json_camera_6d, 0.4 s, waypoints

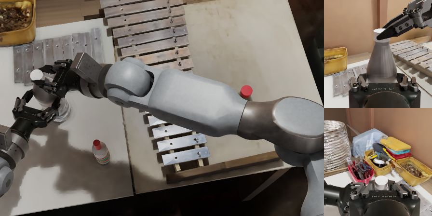R -312 -80 1008, -82 -11 56, 34 -88 33, 31. L -312 -45 1105, 26 -68 68, 96 27 -10, 71. Camera 1153, 0 -37 -93
{"right": {"position": [-0.312, -0.080, 1.008], "rotation": [-0.458, -0.465, -0.757, 0.343, -0.879, 0.332], "gripper": 0.031}, "left": {"position": [-0.312, -0.045, 1.105], "rotation": [0.114, -0.679, -0.725, 0.959, 0.266, -0.098], "gripper": 0.071}}

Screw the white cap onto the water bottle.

{"right": {"position": [-0.309, -0.077, 1.014], "rotation": [-0.460, -0.496, -0.736, 0.392, -0.858, 0.333], "gripper": 0.000}, "left": {"position": [-0.311, -0.044, 1.104], "rotation": [-0.003, -0.697, -0.717, 1.000, -0.005, 0.000], "gripper": 0.029}}
